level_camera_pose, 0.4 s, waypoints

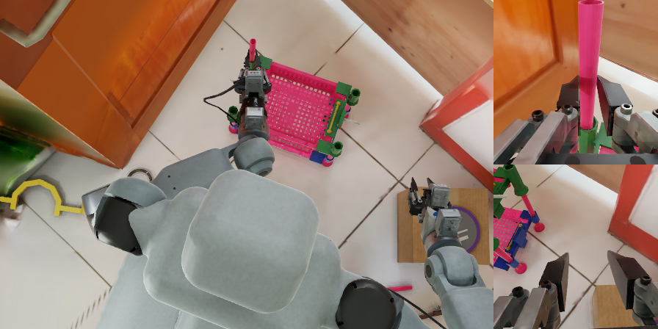R 424 1485 195, 2 70 71, 100 0 -3, 37. L 14 1501 528, -1 26 97, 100 2 1, 15. Camera 1792, 0 99 16, 100 0 0
R606871299502570571600500497037 L504875382499526597600502501015

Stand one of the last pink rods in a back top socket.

L504875382499527596600502501028
